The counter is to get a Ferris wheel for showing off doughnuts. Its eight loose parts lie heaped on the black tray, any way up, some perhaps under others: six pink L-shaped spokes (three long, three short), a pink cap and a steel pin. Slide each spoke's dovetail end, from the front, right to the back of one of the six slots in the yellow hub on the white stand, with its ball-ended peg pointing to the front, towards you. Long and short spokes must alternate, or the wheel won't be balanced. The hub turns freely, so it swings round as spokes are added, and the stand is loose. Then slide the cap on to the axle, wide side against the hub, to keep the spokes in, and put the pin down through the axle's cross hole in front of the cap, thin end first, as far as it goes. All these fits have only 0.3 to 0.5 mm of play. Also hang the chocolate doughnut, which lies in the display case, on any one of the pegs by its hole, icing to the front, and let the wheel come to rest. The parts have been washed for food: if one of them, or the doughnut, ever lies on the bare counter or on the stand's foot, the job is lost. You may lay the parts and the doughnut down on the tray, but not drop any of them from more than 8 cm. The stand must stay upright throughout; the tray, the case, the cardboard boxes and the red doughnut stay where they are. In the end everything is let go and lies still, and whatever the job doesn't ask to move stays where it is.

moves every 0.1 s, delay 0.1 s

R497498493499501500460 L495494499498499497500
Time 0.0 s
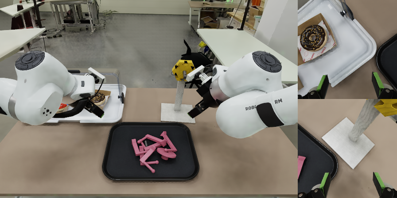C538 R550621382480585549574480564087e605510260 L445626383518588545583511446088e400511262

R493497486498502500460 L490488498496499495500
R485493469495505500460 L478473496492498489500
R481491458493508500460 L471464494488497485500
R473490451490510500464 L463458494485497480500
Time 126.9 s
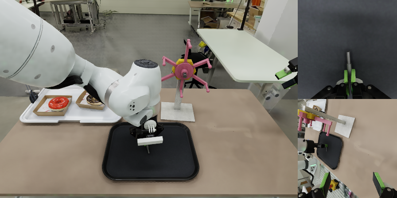C538 R616586378432572509571564528087e616511265 L500646358500600499402500480009e423520289

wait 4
L500497500
L500493500
L500478500
L501464500
L502463499
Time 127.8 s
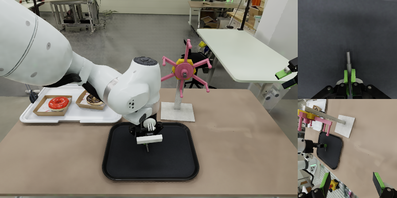C538 R616586378432572509571564528087e616511265 L499640358500600500402500480009e422519287

L502472499
L503488500
L502494500
L502497500
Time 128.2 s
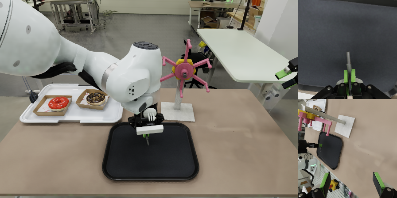C538 R616586378432572509571564528087e616511265 L499633358500600499402499480009e420517284

L502497500
L503496500
L503496500
L502497500
hold
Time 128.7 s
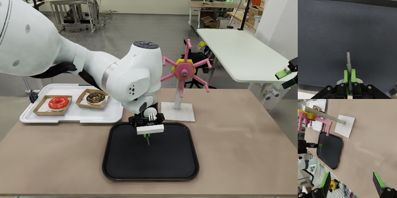C538 R616586378432572509571564528087e616511265 L500633358500600500402500480009e420517283

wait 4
L503494503503500504492
L506488505505501509492
L513475511512502518492
L519468516518502523492
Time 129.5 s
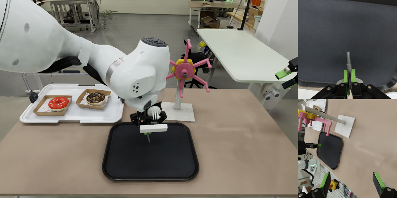C538 R616586378432572509571564528087e616511265 L501627360488599507402490482009e423518284

L523461520525502525492
L523460520528502524492
L522461521531503520492
L523462520533504516492
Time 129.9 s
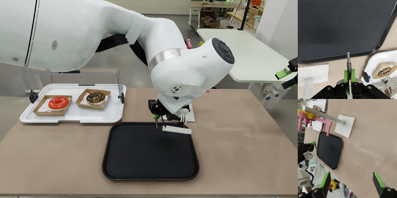C538 R616586378432572509571564528087e616511265 L510610367458580544409465477009e433523286

L522463519535507511492
L521463518536508508492
L520465517535511504492
L520466517535512501492
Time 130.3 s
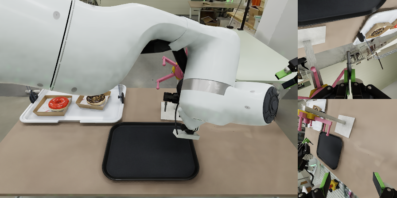C538 R616586378432572509571564528087e616511265 L519594374457542580410468470009e440526283

L520467516534515497492
L519467514534517496492
L519468512532520494492
L519469512530522492492
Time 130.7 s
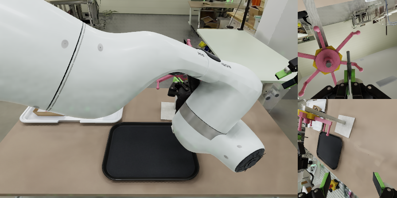C538 R616586378432572509571564528087e616511265 L527580380480499598403486480009e440525281

L518473513526522492492
L517476514523521492492
L513488517516515495492
L510495519510510497492
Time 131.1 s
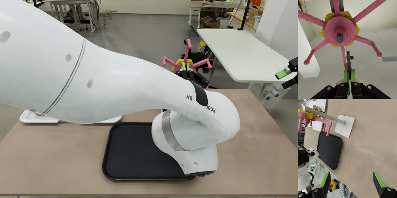C538 R616586378432572509571564528087e616511265 L533570386504468595400499504009e439525282

L507502516504505498492
L506503511
L504504505
L504502501
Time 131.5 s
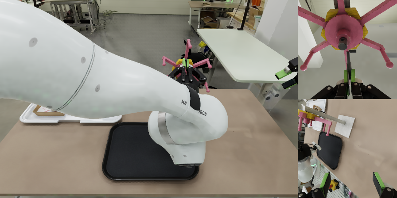C538 R616586378432572509571564528087e616511265 L534570391507465593400501508009e440526285

L503502500
L503502499
L503502499
L503502499
hold
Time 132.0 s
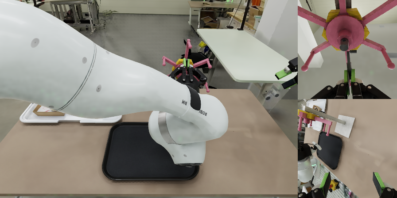C538 R616586378432572509571564528087e616511265 L535571391508465593400501509009e440527285

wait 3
L502502500
L503504500501499501492
L503506500
L501506500
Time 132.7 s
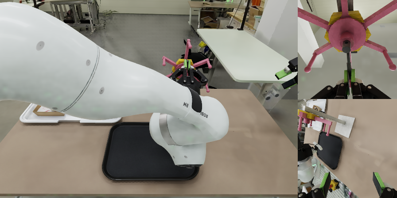C538 R616586378432572509571564528087e616511265 L536572391508464593400500508009e441527285

L500504500
L499502500
L500503498
L500503498
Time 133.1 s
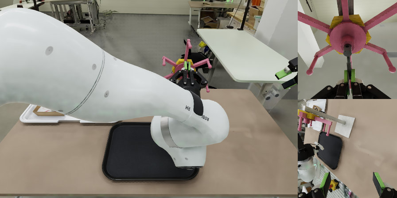C538 R616586378432572509571564528087e616511265 L536574391508464593400500508009e442528286

L500503497
L499503497499500500492
L499503499496500500492
L499503500494500501492
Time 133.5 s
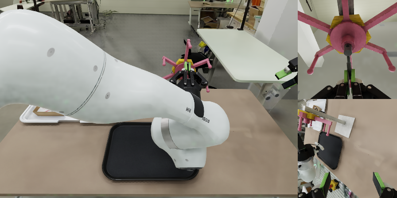C538 R616586378432572509571564528087e616511265 L536574391507464593400500508009e442528286

L500502502492500501492
L500502501493500501492
L500503502493500501492
L500503502493500501492
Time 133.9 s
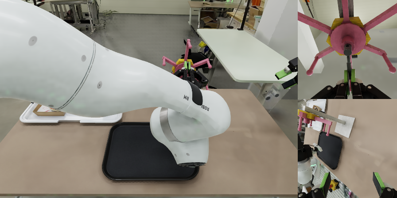C538 R616586378432572509571564528087e616511265 L536574392508473596400500508009e440526285

L500503502492500500492
L500503502492500500492
L500503502493500501492
L500503502493500501492
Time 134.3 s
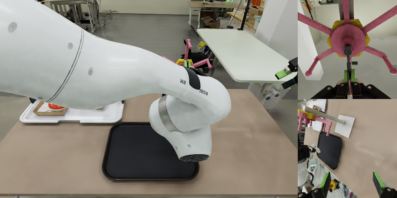C538 R616586378432572509571564528087e616511265 L536574393508481598400500508009e438524284

L500503502493500501492
L500503502492500501492
L500503503492500501492
L500504503491500501492
